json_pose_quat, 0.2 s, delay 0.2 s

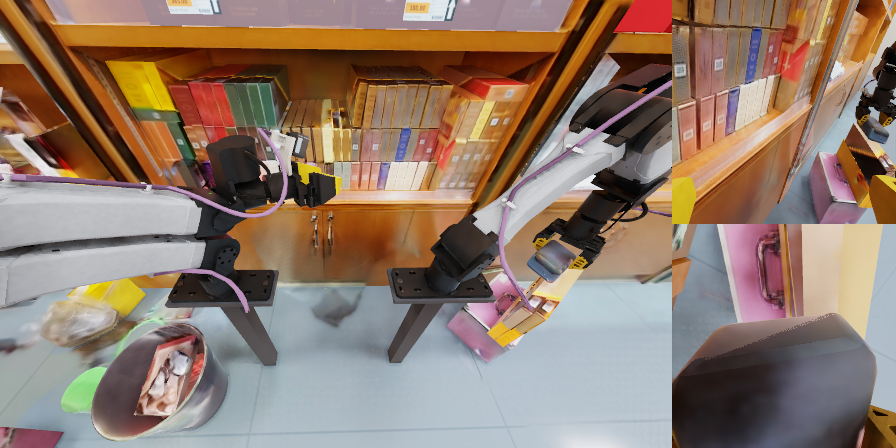R 107 -610 461, -10 -1 -100, -86 -50 9, 62. L 172 14 673, 49 -87 -7, -84 -49 23, 85. Camera -252 5 928, 73 -3 -69, -2 -100 1
{"right": {"position": [0.107, -0.610, 0.461], "rotation": [0.028, 0.866, -0.498, -0.041], "gripper": 0.062}, "left": {"position": [0.172, 0.014, 0.673], "rotation": [0.410, 0.670, -0.290, 0.546], "gripper": 0.085}}

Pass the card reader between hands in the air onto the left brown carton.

{"right": {"position": [0.087, -0.645, 0.444], "rotation": [0.087, 0.875, -0.473, -0.058], "gripper": 0.022}, "left": {"rotation": [0.410, 0.671, -0.290, 0.545], "gripper": 0.086}}
